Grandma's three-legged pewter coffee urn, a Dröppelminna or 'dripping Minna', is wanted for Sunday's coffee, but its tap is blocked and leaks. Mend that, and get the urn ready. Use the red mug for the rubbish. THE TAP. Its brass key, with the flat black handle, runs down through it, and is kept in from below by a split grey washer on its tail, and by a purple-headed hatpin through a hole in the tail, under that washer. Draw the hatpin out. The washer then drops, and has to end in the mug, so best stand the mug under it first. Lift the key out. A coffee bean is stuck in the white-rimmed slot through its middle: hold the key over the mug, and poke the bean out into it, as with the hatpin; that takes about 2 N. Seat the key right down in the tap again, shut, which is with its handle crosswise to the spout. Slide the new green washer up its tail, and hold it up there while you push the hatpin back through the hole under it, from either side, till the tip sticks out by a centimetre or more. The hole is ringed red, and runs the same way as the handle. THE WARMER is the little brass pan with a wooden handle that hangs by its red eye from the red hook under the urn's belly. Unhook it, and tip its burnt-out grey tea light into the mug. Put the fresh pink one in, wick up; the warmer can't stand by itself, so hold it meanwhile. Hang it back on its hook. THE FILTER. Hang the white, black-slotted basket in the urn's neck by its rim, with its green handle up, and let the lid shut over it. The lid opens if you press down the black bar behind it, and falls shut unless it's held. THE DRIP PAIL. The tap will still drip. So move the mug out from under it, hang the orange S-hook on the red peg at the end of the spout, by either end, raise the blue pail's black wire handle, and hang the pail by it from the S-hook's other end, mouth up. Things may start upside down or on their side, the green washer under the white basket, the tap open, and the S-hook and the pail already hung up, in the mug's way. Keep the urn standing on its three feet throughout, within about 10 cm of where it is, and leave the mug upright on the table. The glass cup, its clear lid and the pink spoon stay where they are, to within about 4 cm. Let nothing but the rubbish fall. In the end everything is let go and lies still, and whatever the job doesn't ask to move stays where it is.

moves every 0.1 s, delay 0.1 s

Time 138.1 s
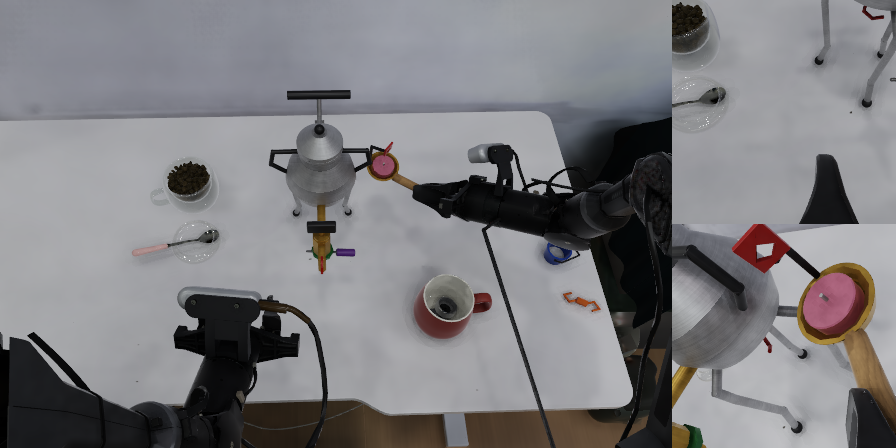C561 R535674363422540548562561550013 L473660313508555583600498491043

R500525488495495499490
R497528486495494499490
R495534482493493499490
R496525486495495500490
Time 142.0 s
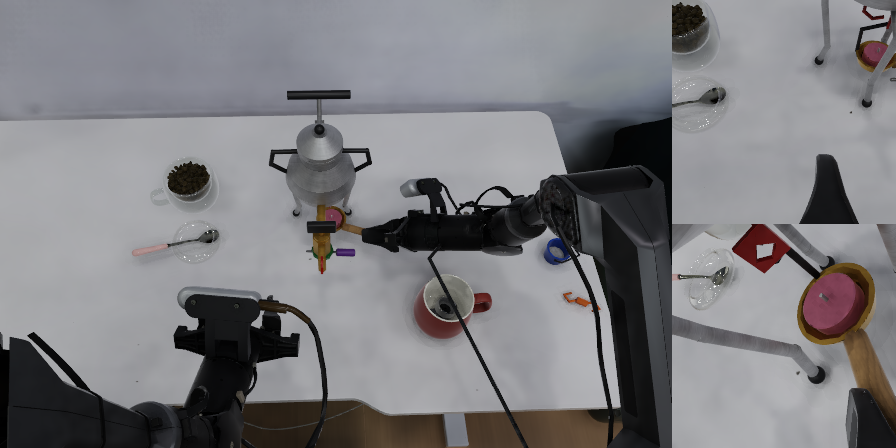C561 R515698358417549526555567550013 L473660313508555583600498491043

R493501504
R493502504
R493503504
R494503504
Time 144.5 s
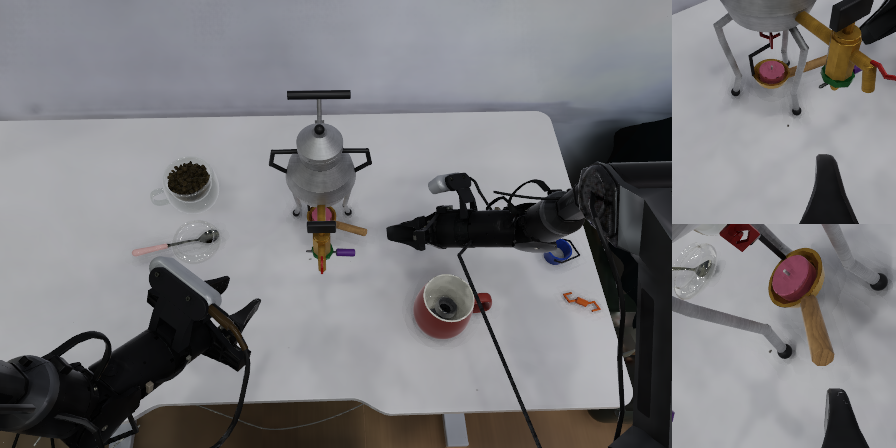C561 R529694357421554529560561551032 L471656314554550568579497439043

R539510491503499485500 L500495498501509498500
R545511489503498482500 L499495497501511498500
R536510492502499486500 L501495497501508498500
R536510492502499486500 L501495496502509498500
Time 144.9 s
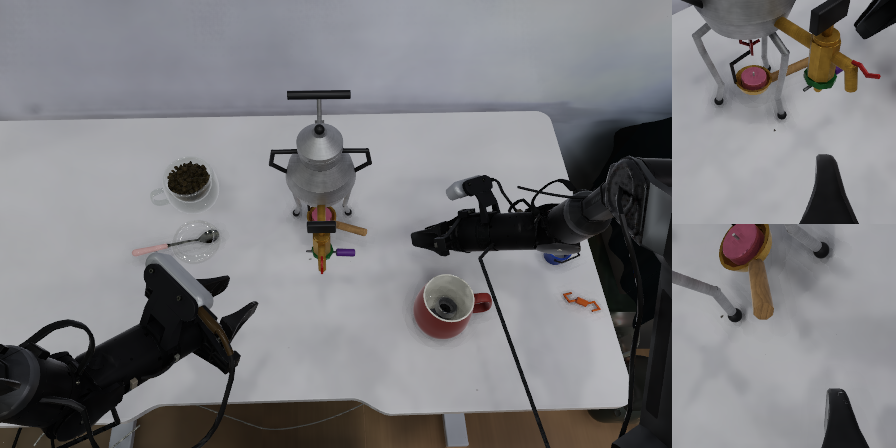C561 R540696355429563530568551553032 L470655313561549562573496431043

R540511490502498486500 L499495497502509498500
R545512489502498483500 L499494497502510499500
R537510491502498487500 L500496496501508499500
R537510490501498486500 L500495497501509499500
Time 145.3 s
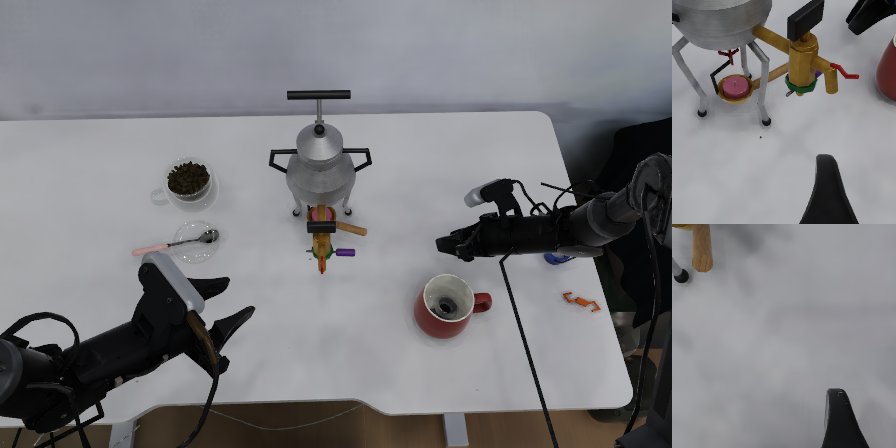C561 R551699354437571532573540555032 L470654311568547556565497424043

R539511488501498485500 L498494499502509499500
R546512487502498483500 L498493499502511498500
R536510489501498486500 L499494499502509499500
R536510488501498485500 L498493499502510498500
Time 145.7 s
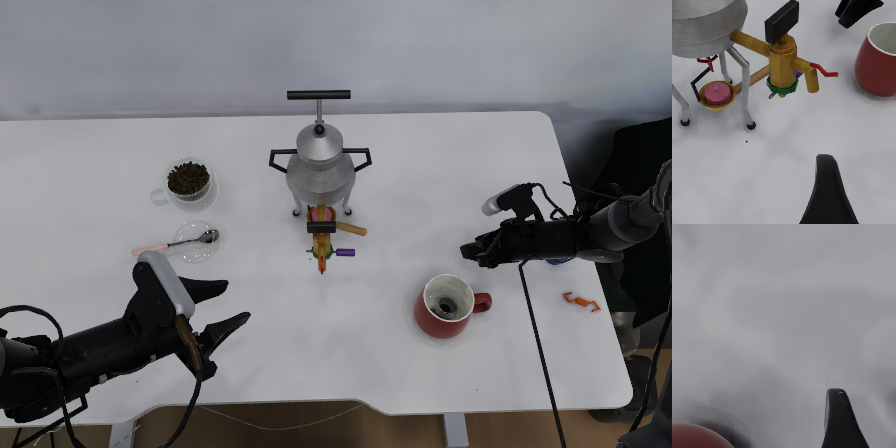C561 R562701352447578533578529556032 L470653310573547549557497418043

R540510487501497482500 L496493498502512498500
R537509487501497482500 L496492498503512498500
R538508486500497480500 L494492495502516498500
R537506486500496478500 L490492494502519499500
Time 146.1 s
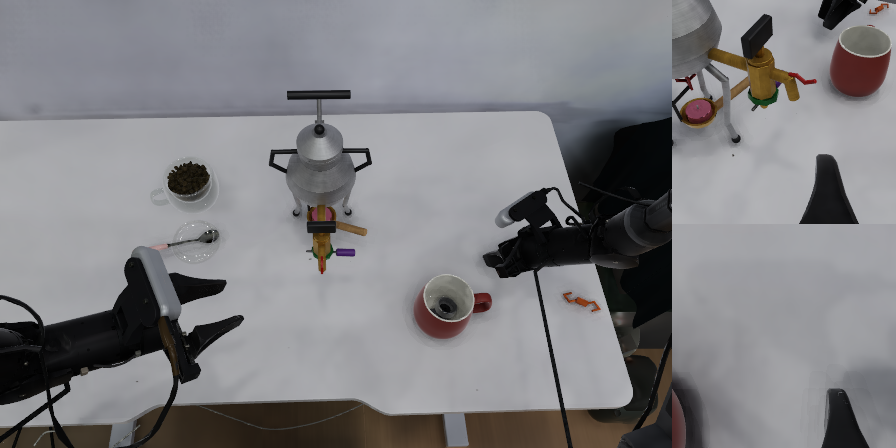C561 R572704350459585534579515560032 L469651309580544541546498411043

R531504485499495475496 L492494495501514499500
R525502484498494474500 L496498495500508499500
R516501481496493475500 L498500499
R509500479494492476500 L498500503
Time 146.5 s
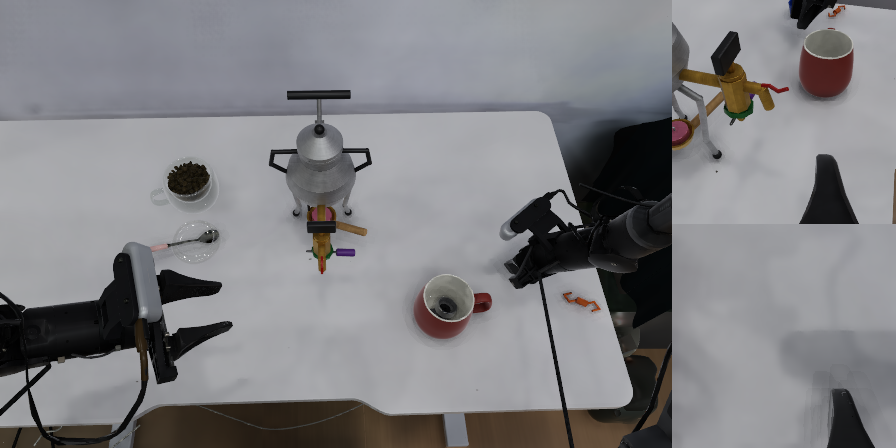C561 R581704347479592533576495564029 L467649306586542529532500405043

R509499476491491477500 L498500503
R510498474489491477500 L498500503
R518498474487491479500 L499500502
R524498475485492479500 L499500502
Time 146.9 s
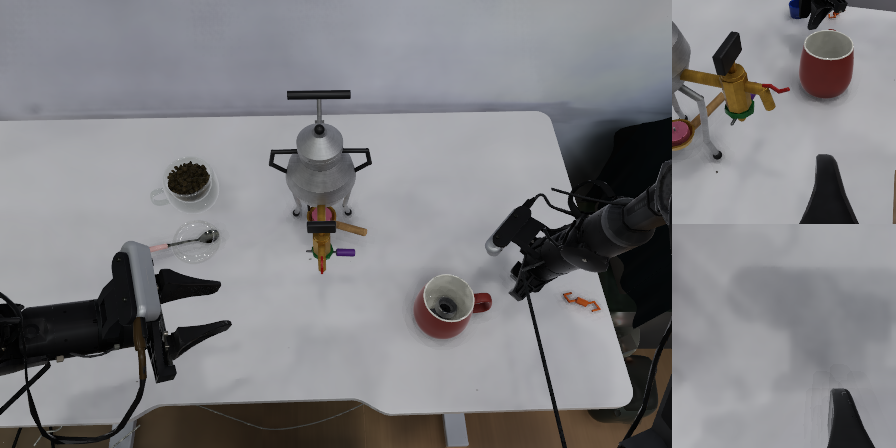C561 R582704342499597525566482573029 L467649307586542529533500405043

R531499477482491481500
R535499478480491483500
R535499482480491487500
R533501482480492489500
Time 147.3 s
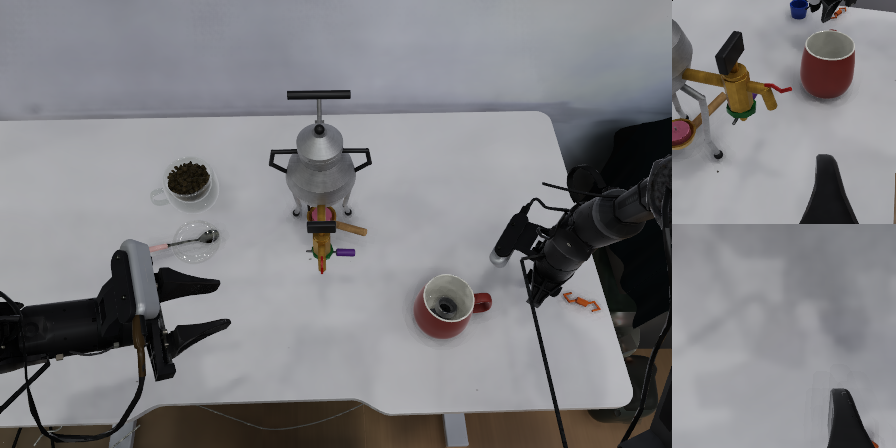C561 R590703338516598511554482582029 L466649307586542530533499406043

R530503482482494491500
R525503482484496493500
R521502483486497495500
R518501485488498496500
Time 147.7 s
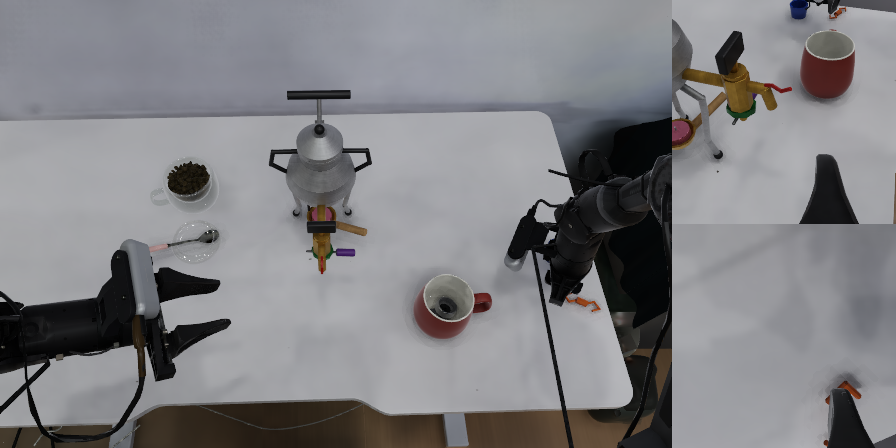C561 R599702336525597498546491588029 L466649307586542530533499406043

R516501485489498497500
R514501486490498497500
R514501486491499497500
R513501486491499497500
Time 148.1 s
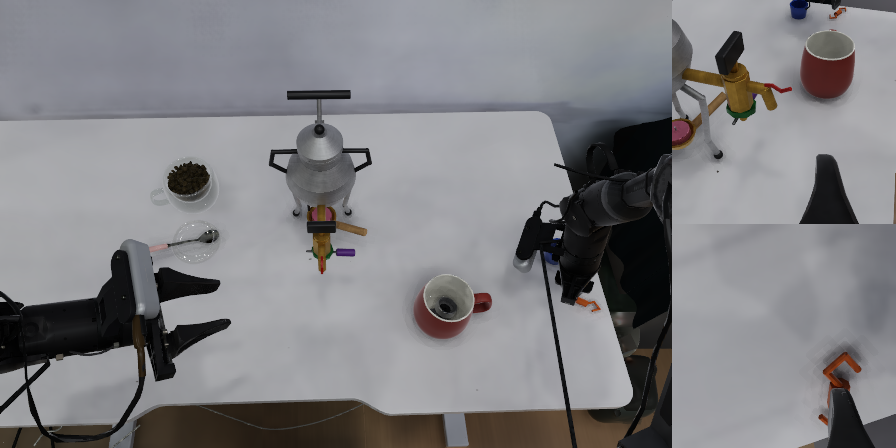C561 R602702335527596493544495590029 L466649307586542530533499406043

R513502486491499497500
R510502487492499498500
R507502488494500499500
R505502489495500499500
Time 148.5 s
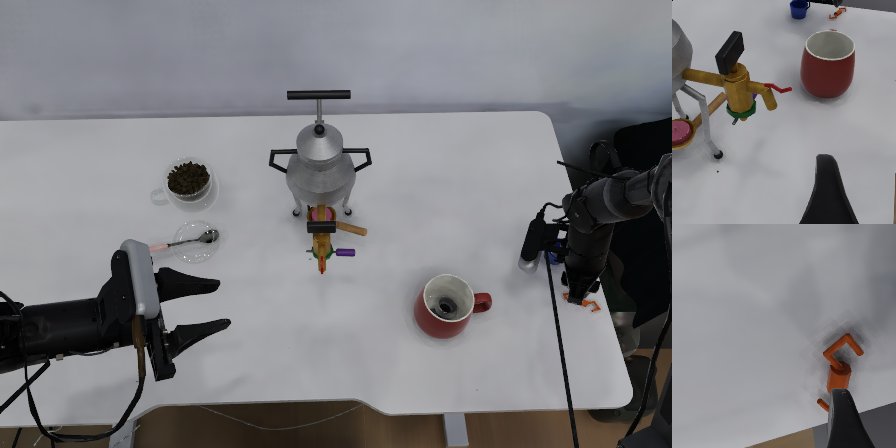C561 R604702334528595489542498591029 L466649307586542530533499406043

R504502489495501499500
R504502490495501499500
R504502490495501499500
R504501491496501499500
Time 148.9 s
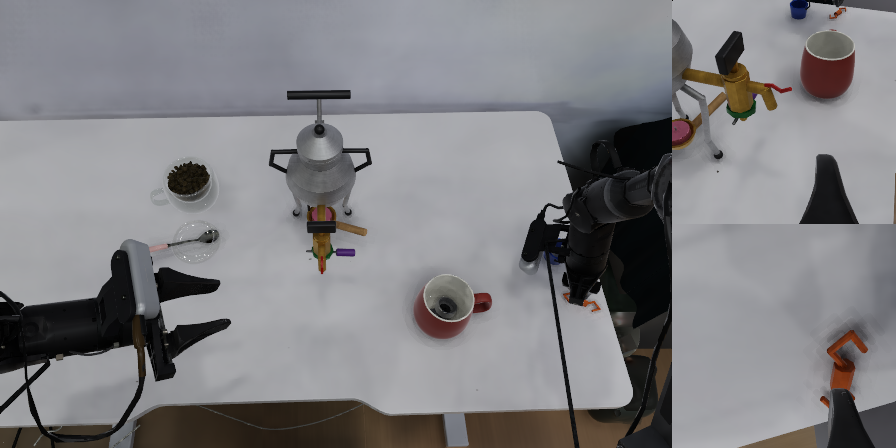C561 R605702333529595488542499591029 L466649307586542530533499406043

R503500494
R501500497
hold
hold
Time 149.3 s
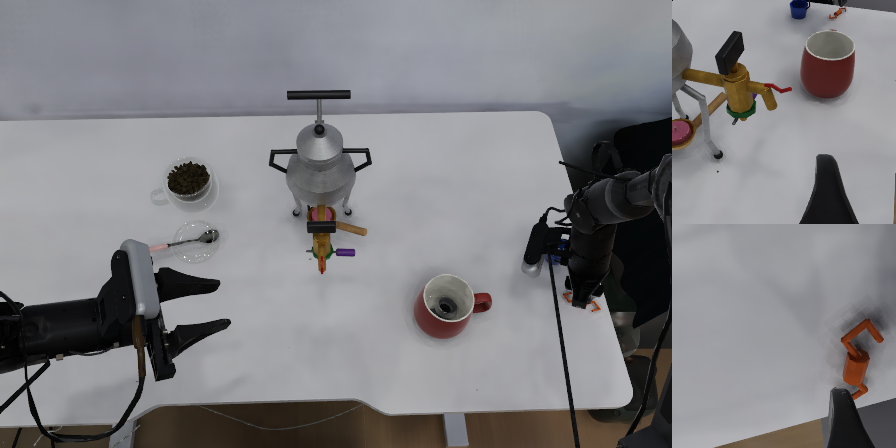C561 R606702332529594485543501590029 L466649307586542530533499406043

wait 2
R502507498
R504514497
R506520497501499500500
R507521499503499500500
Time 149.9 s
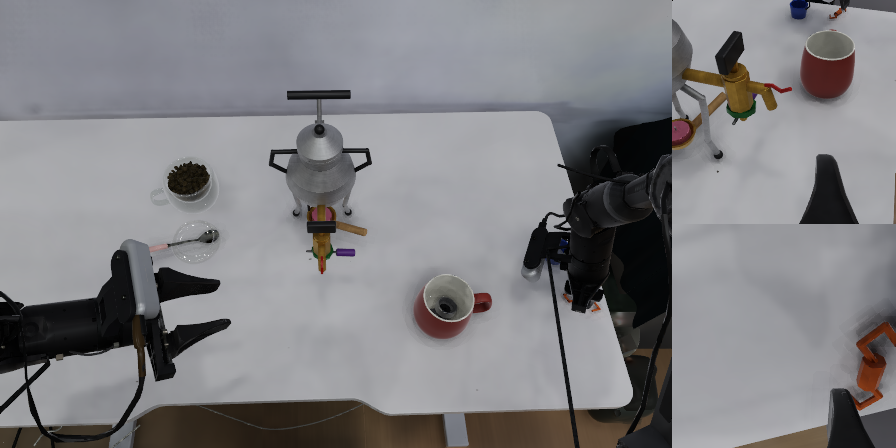C561 R606705330529594483543503590029 L466649307586542530533499406043

R505517502503499500500
R503512501
R501507501
R501503503
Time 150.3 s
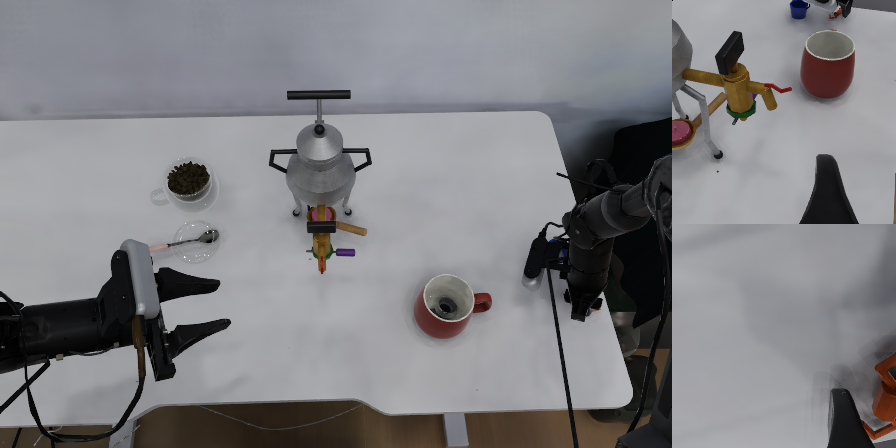C561 R608710329529594484543502590029 L466649307586542530533499406043

R500501504502499500491
R500501504502499500491
R500501503502499500495
R500501503
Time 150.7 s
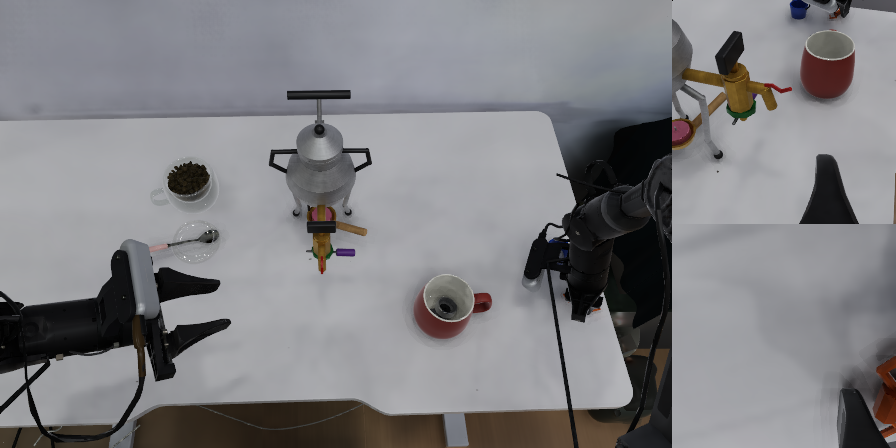C561 R608710329530594484543502590020 L466649307586542530533499406043

R499501502
hold
R499500500501500500480
R500500499500500500480
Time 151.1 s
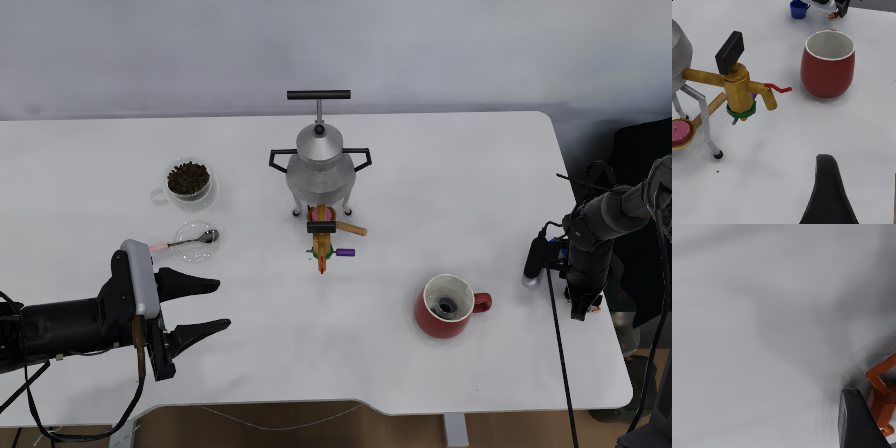C561 R608711330530594486542501591015 L466649307586542530533499406043

R500500500500500500491
R500500500500500500491
R500500500500500500491
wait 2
R500496500
R500492500
R500481499
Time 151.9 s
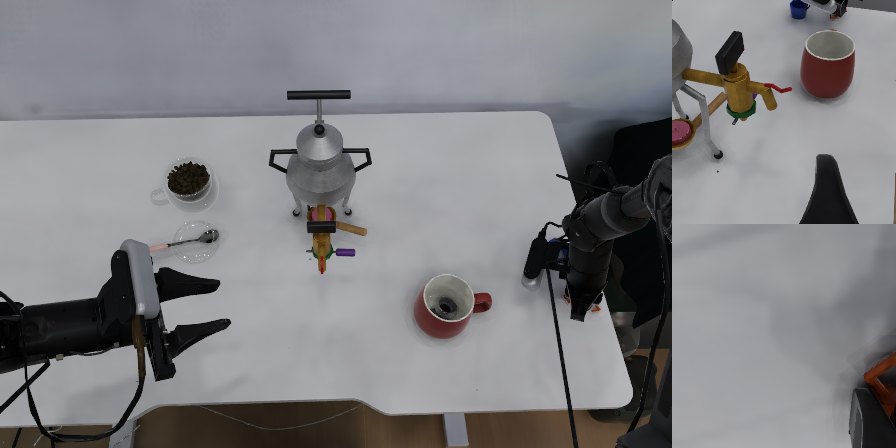C561 R608711330530594486542501591010 L466649307586542530533499406043

R500471500
R486473505503502502491
R472481509505505505491
R461488511506506507491
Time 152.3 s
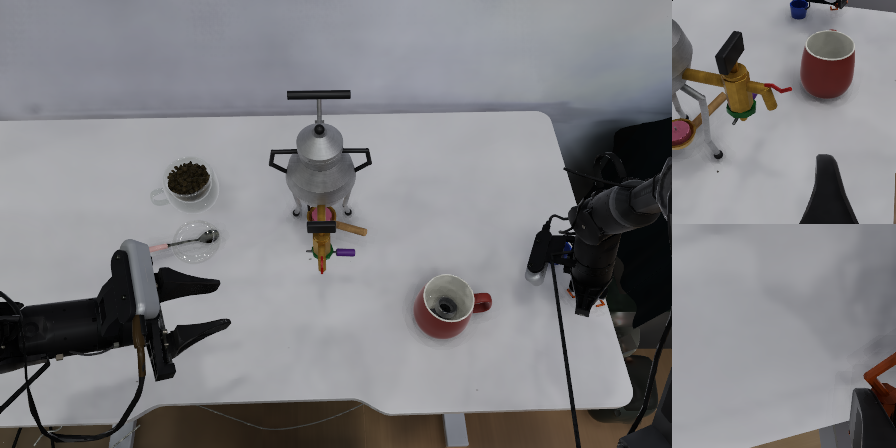C561 R606705330528595487543499590010 L466649307586542530533499406043

R467492510505504505491
R465492512506504506491
R462491514508505506491
R457490517509506508491
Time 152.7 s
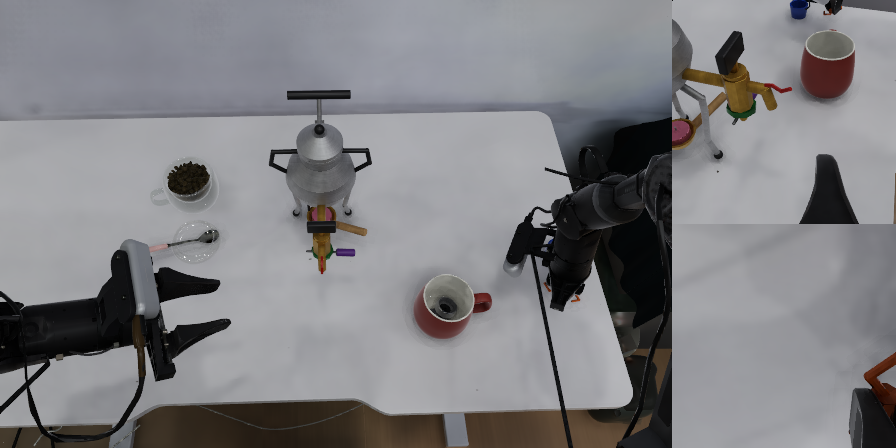C561 R595703332522597490547498588010 L466649307586542530533499406043

R466491514508506506491
R466491515508506507491
R462490515508506507491
R456489517509507508491
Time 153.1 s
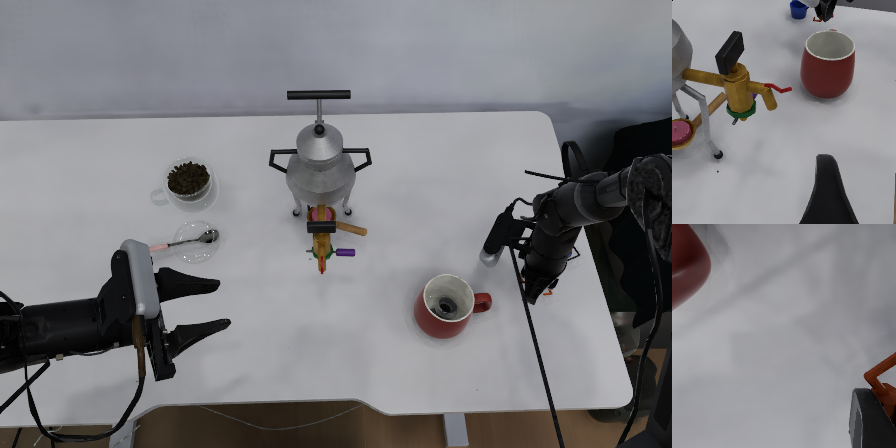C561 R584701335515599495552496586010 L466649307586542530533499406043

R465490514508506507491
R465489515508506507491
R462488516509507508491
R457487518510507509491
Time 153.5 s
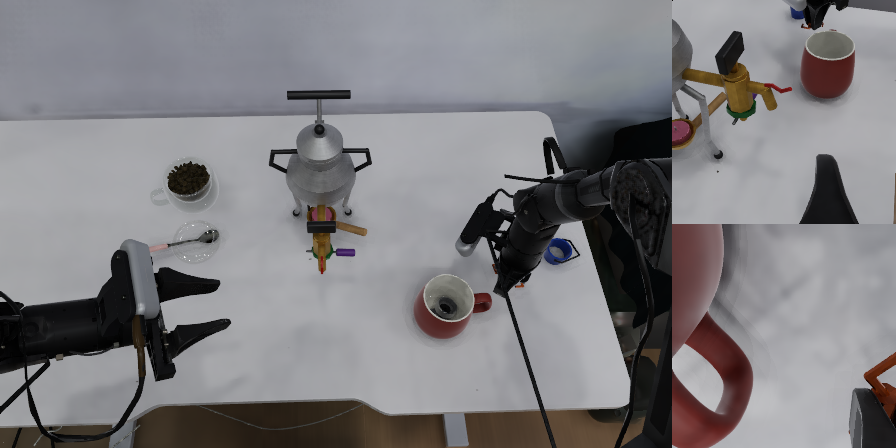C561 R573700339508600502557494582010 L466649307586542530533499406043

R465489515508506507491
R465488514508506508491
R462487515510507509491
R456485517512508511491
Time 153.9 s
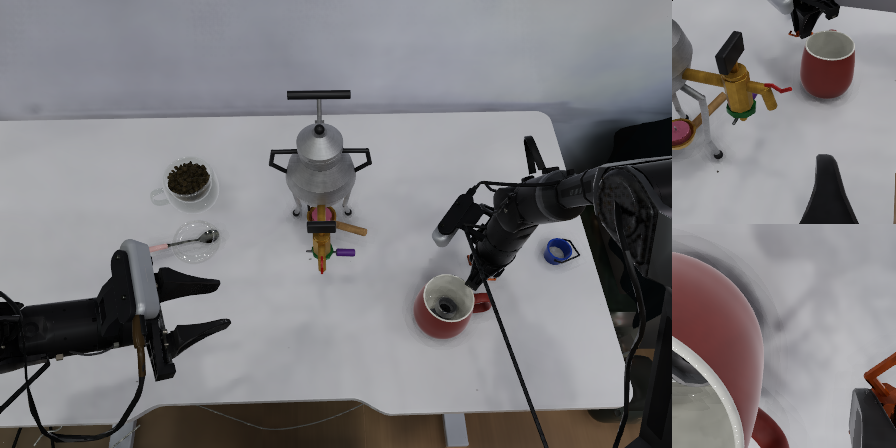C561 R562698342501600508562493578010 L466649307586542530533499406043

R465487514509507508491
R464487512510508509491
R461486510511509510491
R459485510512509511491
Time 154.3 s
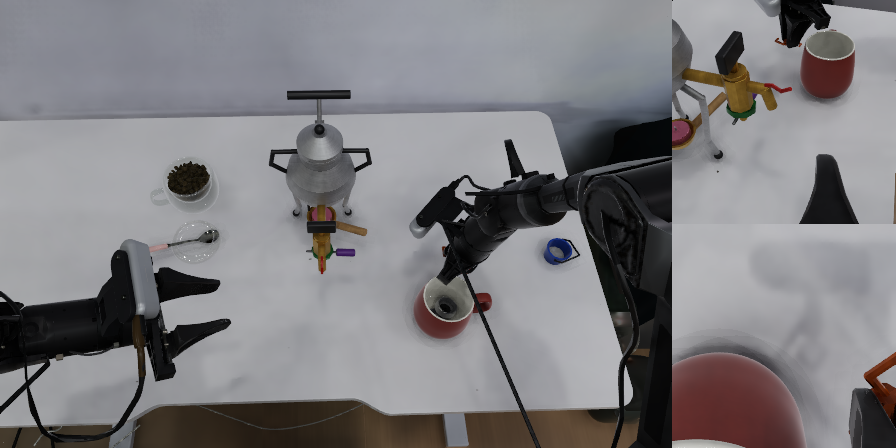C561 R550696344494598518568491573010 L466649307586542530533499406043

R457483506514510512491
R456483502516511513491
R464484501513510510491
R465483497514511510491
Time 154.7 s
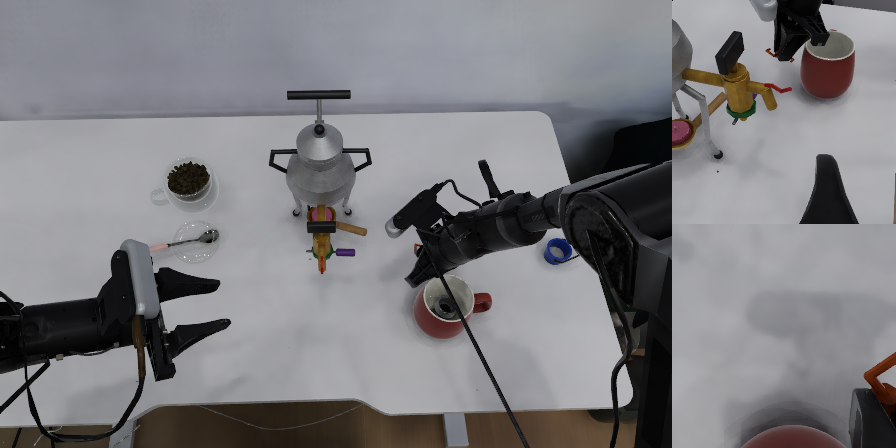C561 R537694343485594531575491565010 L466649307586542530533499406043

R465482493515512509491
R470483493514510508491
R470482490514510508491
R469481487515512508491
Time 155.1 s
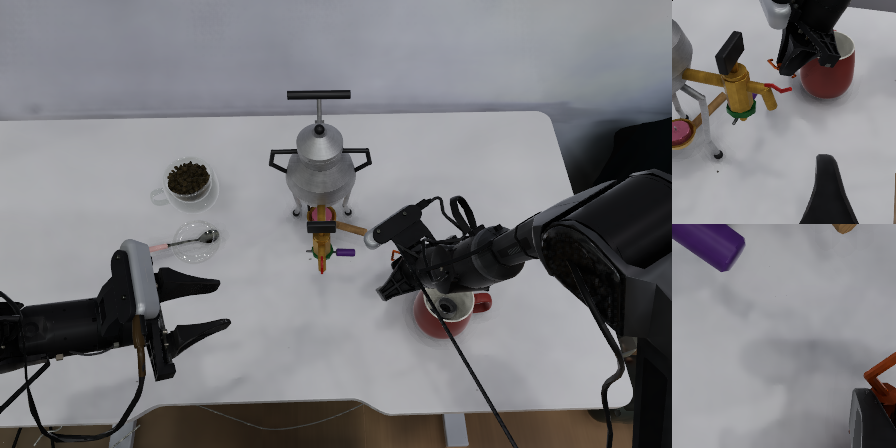C561 R527691339482588544583489555010 L466649307586542530533499406043

R472482488514512508491
R472481486514513508491
R471480483515513509491
R475482485513512508491
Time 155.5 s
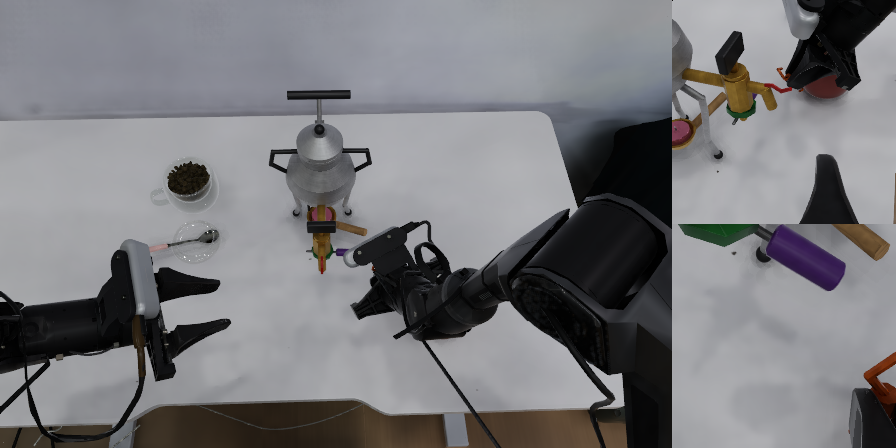C561 R518688332482579558589488545010 L466649307586542530533499406043

R476481483514513509491
R475482481514514509491
R481486484512512507491
R479484484513512508491
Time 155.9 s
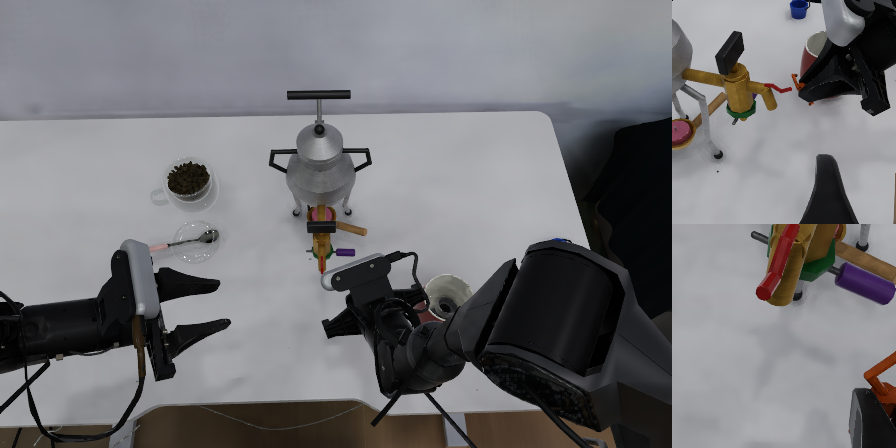C561 R509682324483567572595490531010 L466649307586542530533499406043

R475480485514513509491
R479482489512511508491
R477479490513512509491
R473476490515514510491
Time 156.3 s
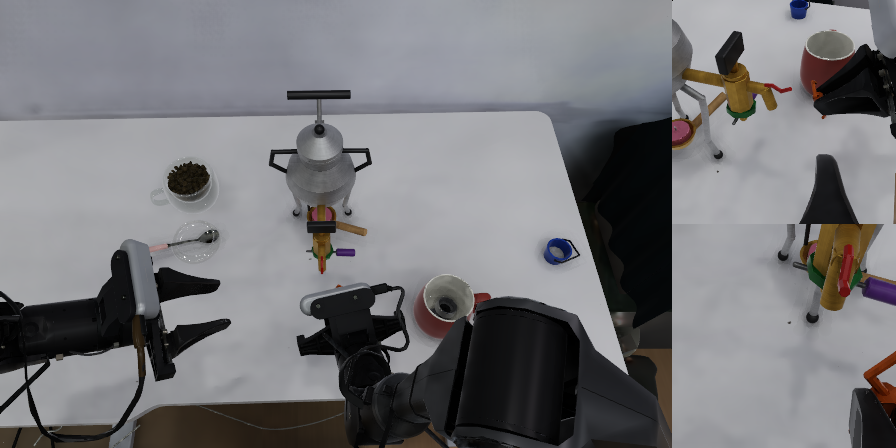C561 R502678320486557581598494521010 L466649307586542530533499406043

R479480497512511508491
R490488504506507504491
R498494509503504501491
R500497511
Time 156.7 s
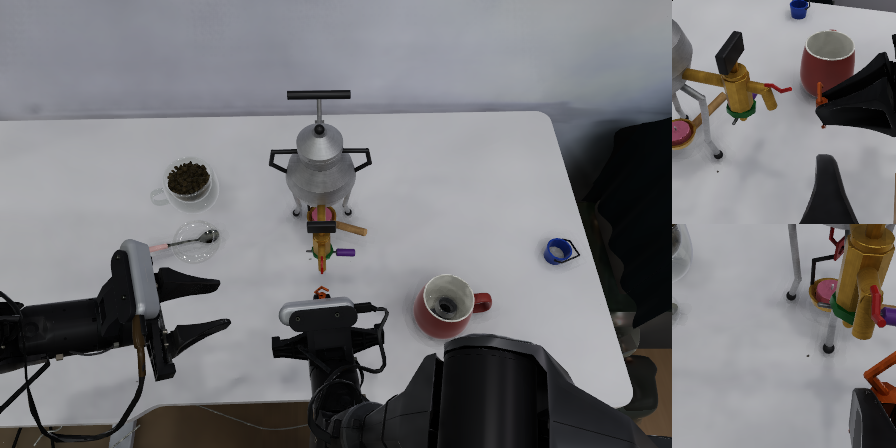C561 R496673318490547587599500511010 L466649307586542530533499406043

R500497511
R499497510
R498496510
R497496508
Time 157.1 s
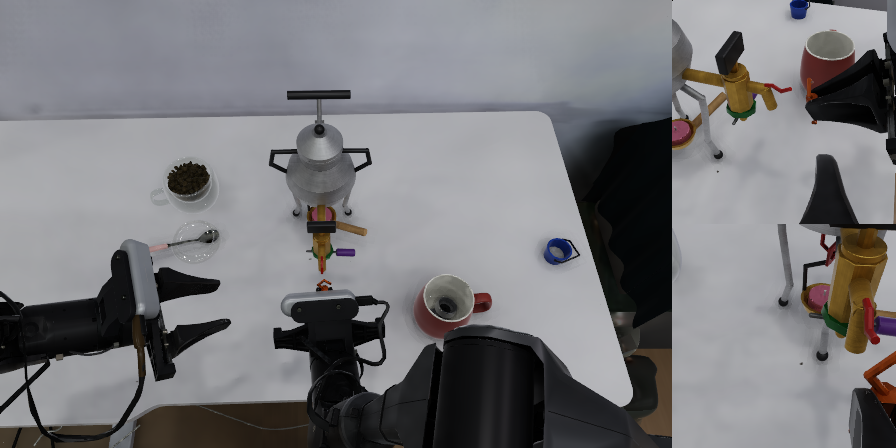C561 R497674321492547588600500509010 L466649307586542530533499406043

R496496505
R496497503
R496497502
R496497502
R496497502
R496498502
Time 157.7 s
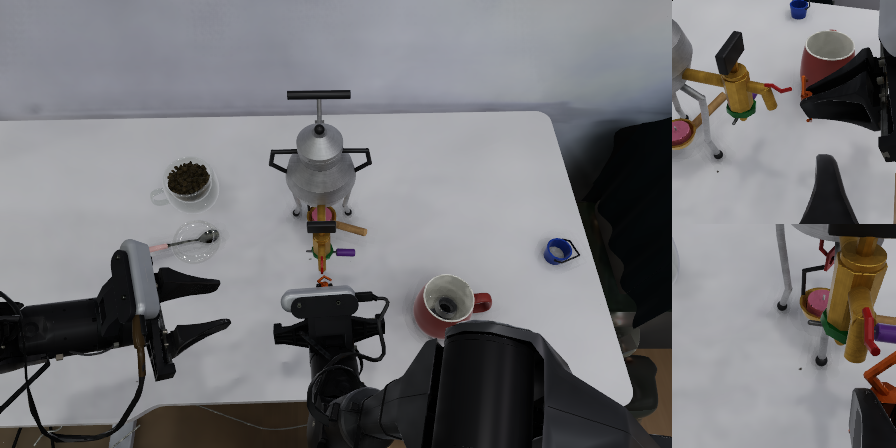C561 R497673322493547588600500509010 L466649307586542530533499406043

R498498502
hold
hold
hold
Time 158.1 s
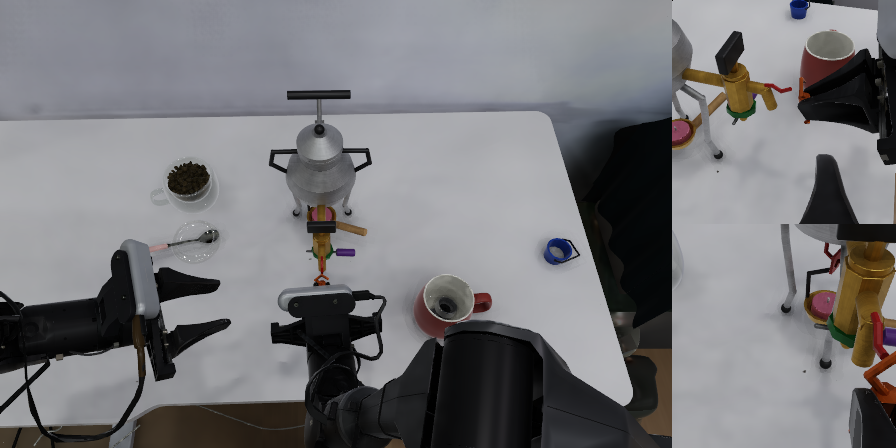C561 R496673322492546588600500509010 L466649307586542530533499406043

hold
R500500501
R500501502
R500502504
R500502505
R500503506
R500504507
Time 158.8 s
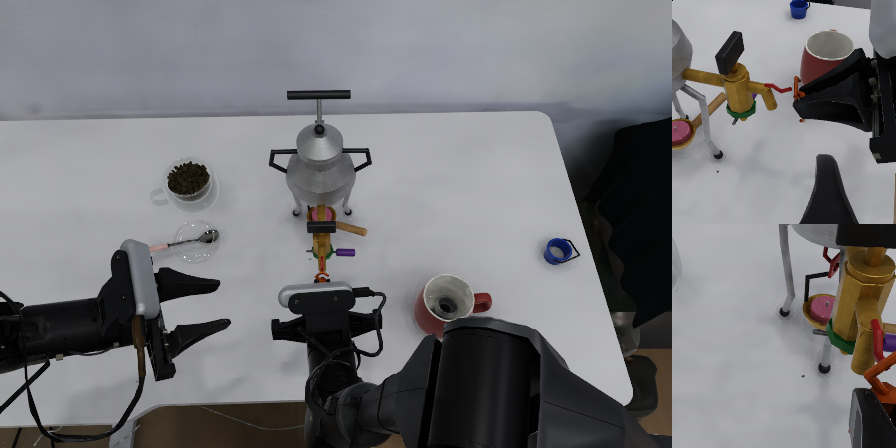C561 R496673324492546589600499509010 L466649307586542530533499406043

R500505508
R499506507500499501491
R499506506
R499506505
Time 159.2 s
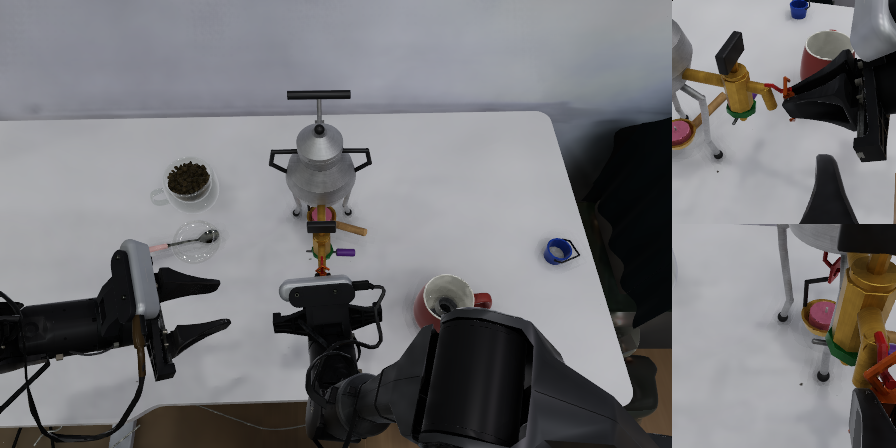C561 R496674327492545589600498510010 L466649307586542530533499406043

R499506504
R499507502
R499505500
R499503499
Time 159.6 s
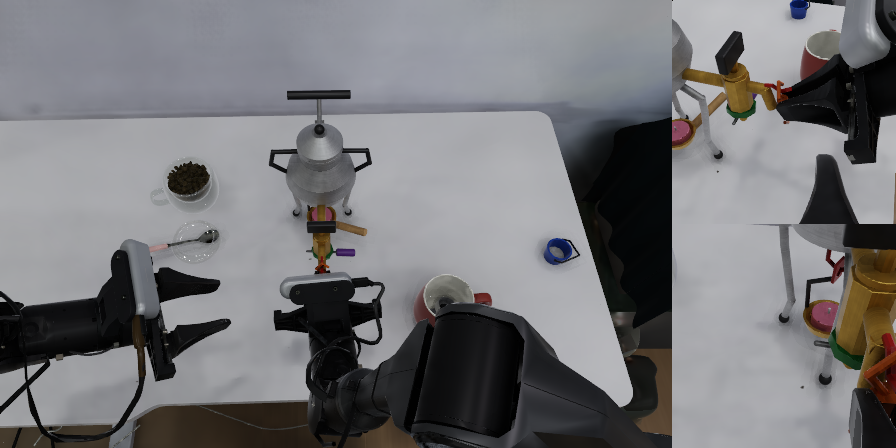C561 R496676328492545589599498510010 L466649307586542530533499406043

R499502499
R499502499
R499502499
R499502499
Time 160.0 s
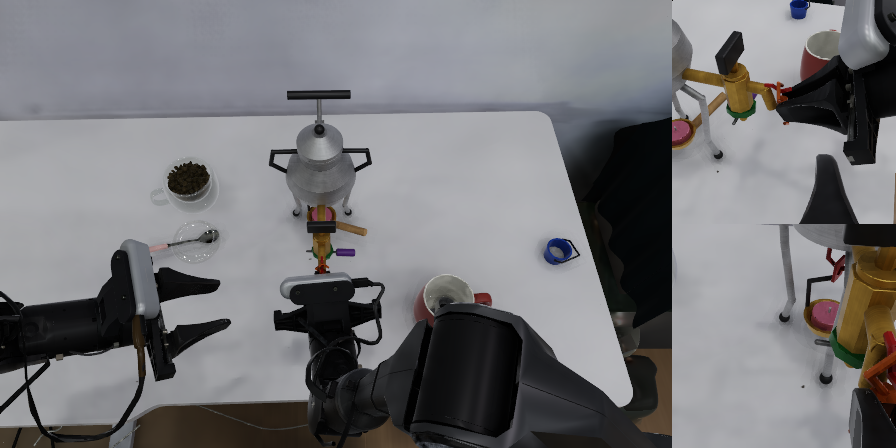C561 R496676328492545589599499510010 L466649307586542530533499406043

R499502499
R499502499
R500502499
hold
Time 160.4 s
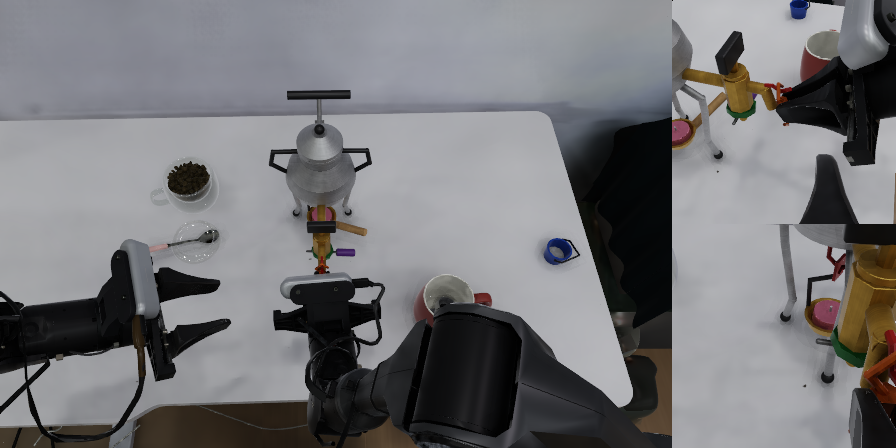C561 R496676328491545589600499510010 L466649307586542530533499406043

hold
hold
hold
R500500500500500500515
R500500500500500500515
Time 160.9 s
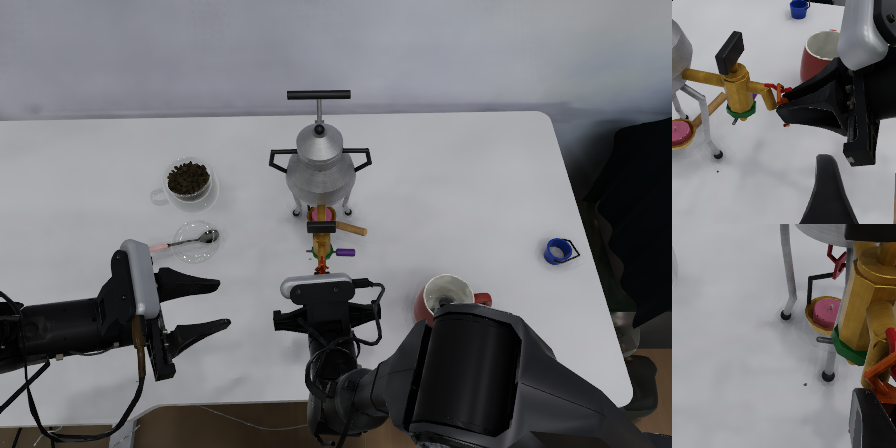C561 R496676328491545589600500510011 L466649307586542530533499406043

R500500500500500500510
hold
R501495491
R502491482
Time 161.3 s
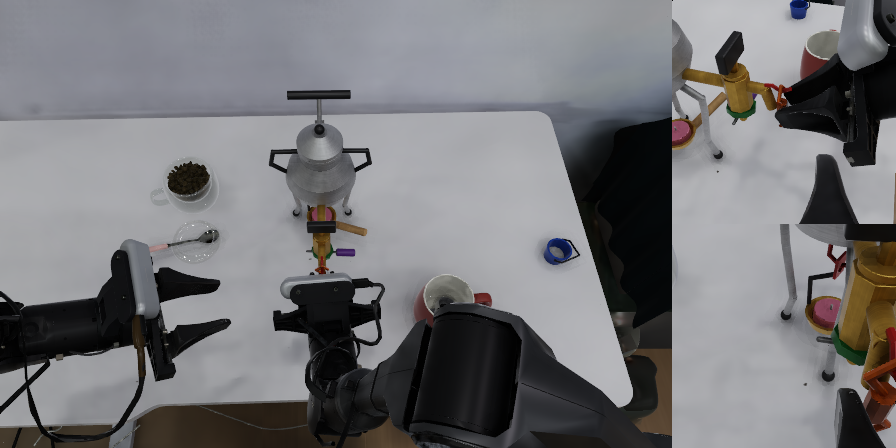C561 R496676328491545589600500510023 L466649307586542530533499406043

R503487475
R504483473
R508477490497505507500
R512472507495508513500
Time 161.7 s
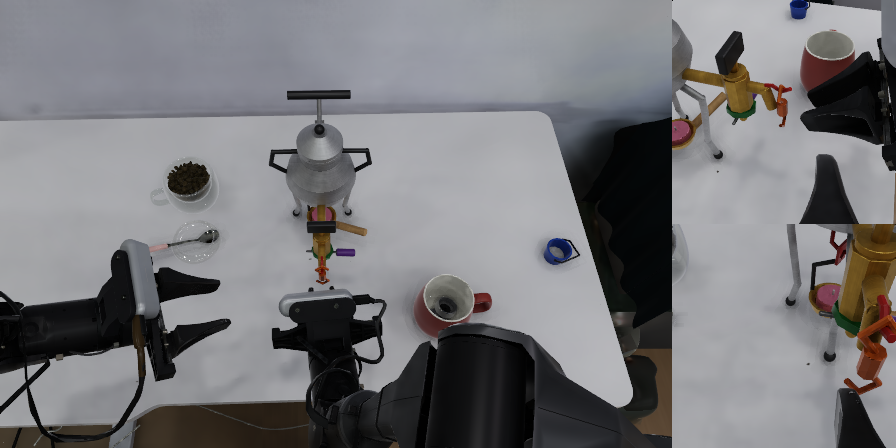C561 R496674321490547588599501511023 L466649307586542530533499406043

R515472516492511518508
R517477517491512519508
R519484514490513519508
R522490512489513519500
